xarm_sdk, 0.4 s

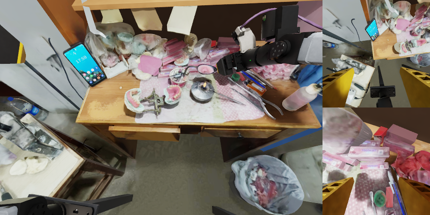R 543 -179 212, 59 31 -75, 48 -88 1, 89. L 279 346 454, 46 -2 -89, -4 -100 0, 93. Camera 108 12 612, 48 11 -87, 12 -99 -6
right.set_servo_cartesian([543.0, -178.8, 211.7, 179.5, -41.5, 28.7])
right.set_gripper_position(812)
left.set_servo_cartesian([278.5, 346.5, 454.0, 179.8, -27.4, -2.1])
left.set_gripper_position(850)

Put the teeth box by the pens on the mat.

right.set_servo_cartesian([560.8, -161.9, 183.3, 179.8, -41.0, 29.8])
right.set_gripper_position(802)
